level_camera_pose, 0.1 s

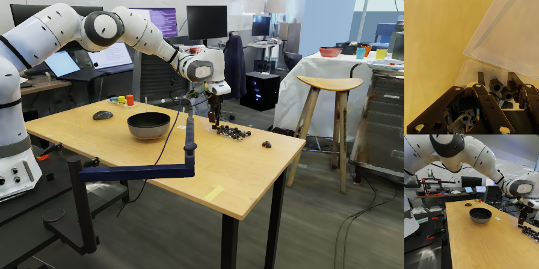R 62 478 1245, 4 100 7, 32 -8 95, 32. Camera 501, 0 39 92, 100 0 0
R516619561504600507532492595032

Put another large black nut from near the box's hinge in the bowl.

R517621561505600507532492594032
